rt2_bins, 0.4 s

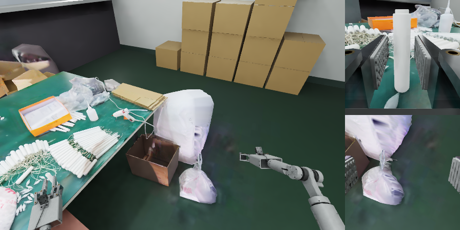R 610 -413 25, 74 4 -67, 3 -100 -2, 81. L 444 548 56, 91 42 2, 42 -91 0, 26. Base. Camera 57 1 755, 77 0 -63, -1 -100 0

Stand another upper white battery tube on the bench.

0 128 128 128 128 128 128 0 111 116 153 127 128 128 173 128 128 128
